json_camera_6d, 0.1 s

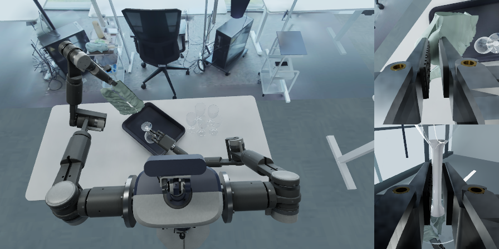R -255 40 1307, -82 -55 15, -56 73 -40, 8. L -389 -222 1046, 14 16 98, 71 67 -21, 8. Camera 1313, 0 -48 -88
{"right": {"position": [-0.255, 0.040, 1.307], "rotation": [-0.111, 0.409, 0.906, -0.556, 0.730, -0.397], "gripper": 0.008}, "left": {"position": [-0.389, -0.222, 1.046], "rotation": [0.690, -0.723, 0.018, 0.711, 0.673, -0.206], "gripper": 0.008}}

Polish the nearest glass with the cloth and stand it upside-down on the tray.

{"right": {"position": [-0.255, 0.040, 1.307], "rotation": [-0.111, 0.409, 0.906, -0.556, 0.730, -0.397], "gripper": 0.000}, "left": {"position": [-0.389, -0.222, 1.046], "rotation": [0.690, -0.724, 0.018, 0.711, 0.673, -0.207], "gripper": 0.000}}
